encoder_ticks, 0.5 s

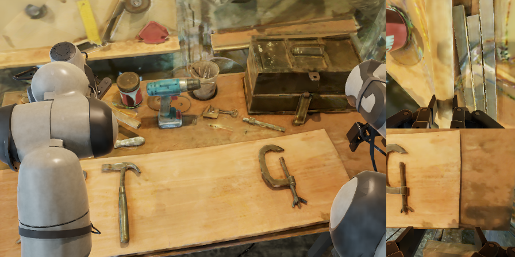R joints -48 8 30 -114 -5 120 -36, 543 -398 245, 0 0 -100, 33 -94 0, 88. L joints 12 43 10 -95 -14 158 141, 716 495 70, 31 14 -94, -89 39 -24, 24. Camera -77 -32 1058, 59 10 -80, 18 -98 0
1504,2141,2391,748,1995,3417,1640,88,2190,2536,2160,963,1894,3842,3651,24

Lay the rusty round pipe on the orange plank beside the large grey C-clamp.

1504,2141,2391,748,1995,3417,1640,88,2188,2528,2161,953,1896,3846,3650,0
